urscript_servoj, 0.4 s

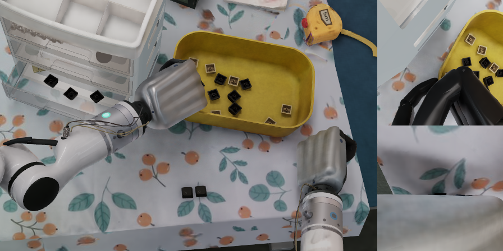R joints 28 -107 -9 -88 -38 102 -89, 300 -363 7, 7 -50 -87, 99 15 0, 24, tips -11 98 112, -27 120 138, -27 80 81, -39 88 64, -56 85 55. L joints -70 -115 -8 -61 70 47 64, 426 -87 48, 38 -7 -92, 29 -94 19, 3, tips 1 100 106, 23 108 136, 24 80 83, 37 88 66, 53 88 56. Camera 2 9 866, 41 -13 -90, -7 -99 11
servoj([0.4837, -1.8729, -0.1522, -1.5402, -0.6635, 1.7732, -1.5563]) # right
rq_move(196) # right
set_thumb([-0.011, 0.098, 0.112]) # right
set_index([-0.027, 0.120, 0.138]) # right
set_middle([-0.027, 0.080, 0.081]) # right
set_ring([-0.039, 0.088, 0.064]) # right
set_little([-0.056, 0.085, 0.055]) # right
servoj([-1.2189, -2.0106, -0.1459, -1.0626, 1.2189, 0.8281, 1.1185]) # left
rq_move(249) # left
set_thumb([0.001, 0.100, 0.106]) # left
set_index([0.023, 0.108, 0.136]) # left
set_middle([0.024, 0.080, 0.083]) # left
set_ring([0.037, 0.088, 0.066]) # left
set_little([0.053, 0.088, 0.056]) # left

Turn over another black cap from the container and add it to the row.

servoj([0.4819, -1.8245, -0.1541, -1.5857, -0.6784, 1.7437, -1.4973]) # right
rq_move(178) # right
set_thumb([-0.010, 0.098, 0.112]) # right
rq_move(255) # left
set_thumb([0.002, 0.100, 0.106]) # left
set_index([0.023, 0.107, 0.136]) # left
